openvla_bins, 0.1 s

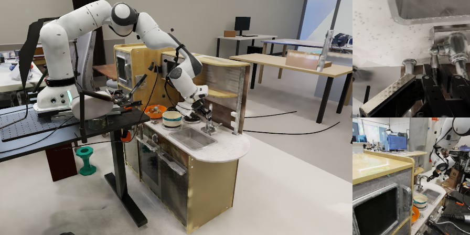R 177 2 1303, 51 62 59, -51 -33 79, 19. Camera 718, 0 -92 -40

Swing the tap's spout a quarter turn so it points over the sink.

127 128 128 127 129 129 95
